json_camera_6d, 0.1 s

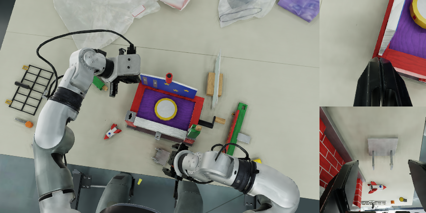R 27 144 775, -38 6 92, -39 89 -22, 55. L -64 -73 774, 64 19 74, -2 97 -24, 0. Camera 837, 0 -24 -97
{"right": {"position": [0.027, 0.144, 0.775], "rotation": [0.838, 0.446, 0.315, -0.392, 0.893, -0.221], "gripper": 0.055}, "left": {"position": [-0.064, -0.073, 0.774], "rotation": [0.767, -0.141, -0.626, -0.016, 0.971, -0.238], "gripper": 0.000}}

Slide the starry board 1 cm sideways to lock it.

{"right": {"position": [0.027, 0.144, 0.774], "rotation": [0.837, 0.447, 0.315, -0.393, 0.892, -0.221], "gripper": 0.056}, "left": {"position": [-0.054, -0.069, 0.774], "rotation": [0.764, -0.137, -0.630, -0.024, 0.970, -0.241], "gripper": 0.000}}
